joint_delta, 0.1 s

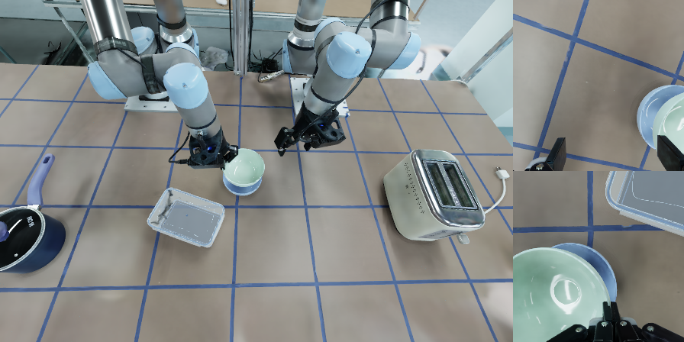R joints 107 -77 110 -126 -82 17, 461 -47 127, -1 16 -99, 1 -99 -16, 3. L joints -95 -89 -119 -58 82 -24, 439 167 178, 5 -15 -99, 35 -93 16, 87. Camera 812 19 706, -50 6 -87, 2 100 6

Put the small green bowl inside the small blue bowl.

R498503506489501498497 L500500500500500500501
